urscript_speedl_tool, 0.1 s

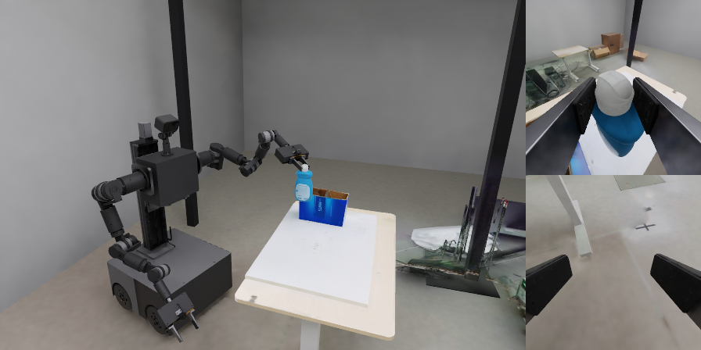R -334 1192 1206, 57 70 -43, -62 2 -78, 86. L 206 555 1635, 47 36 -81, -87 1 -50, 37. Base. Camera 911, 0 34 94, 100 0 0

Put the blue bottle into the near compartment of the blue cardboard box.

speedl(in_tool([-0.034, 0.008, 0.016, 0.00, 0.00, 0.00]), a=5) # right
rq_move(0) # right
speedl(in_tool([-0.020, -0.223, -0.139, -0.03, -0.03, -0.01]), a=5) # left
rq_move(255) # left
set_base([0.000, 0.000, 0.00])
